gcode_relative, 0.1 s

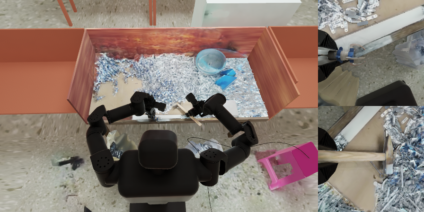R 473 -239 40, 30 27 -91, 65 -76 -1, 22. L 458 27 33, -8 -15 -99, -91 42 1, 18. Camera -160 10 1251, 50 -2 -87, -3 -100 1

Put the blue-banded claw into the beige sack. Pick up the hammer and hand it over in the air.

T1 G91 G1 X-0.3 Y1.9 Z11.3 A0.2 B-0.1 C0.0 S0.0
T2 G91 G1 X0.3 Y-0.4 Z8.2 A0.0 B0.0 C0.0 S0.0
